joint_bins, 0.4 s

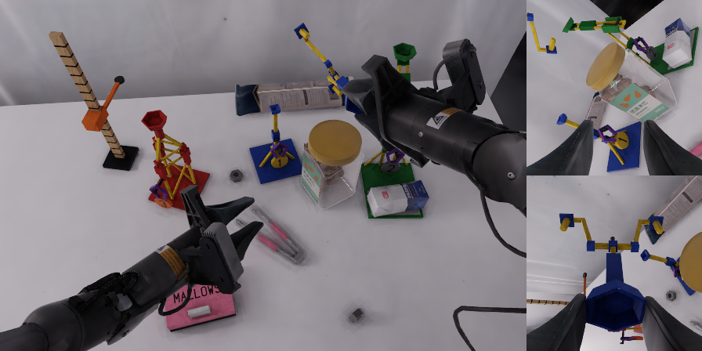R joints 25 75 -65 26 22 42, 378 -119 328, 80 45 -41, -17 -48 -86, 38. L joints -36 84 -28 24 -42 32, 299 35 189, 65 -72 -23, -58 -27 -77, 31. Camera 3 5 707, 58 1 -82, -4 -100 -4

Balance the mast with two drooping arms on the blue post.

148 139 149 179 143 133 87 128 128 128 127 128 128 74
